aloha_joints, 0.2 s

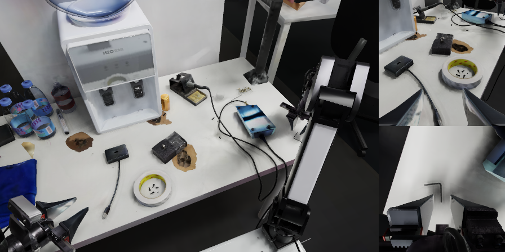R joints -46 117 85 -57 -1 17, 269 -571 26, -1 0 -100, 90 45 -1, 26. L joints -3 35 12 -4 49 21, 207 149 145, 51 -80 -32, -84 -54 1, 39. Camera -121 3 706, 61 -25 -75, -38 -92 0
[-0.051, 0.614, 0.216, -0.065, 0.853, 0.364, 0.45, -0.805, 2.046, 1.483, -0.990, -0.020, 0.303, 0.30]

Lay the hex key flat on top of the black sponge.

[-0.051, 0.614, 0.216, -0.065, 0.853, 0.364, 0.45, -0.807, 2.049, 1.454, -0.957, -0.024, 0.300, 0.31]
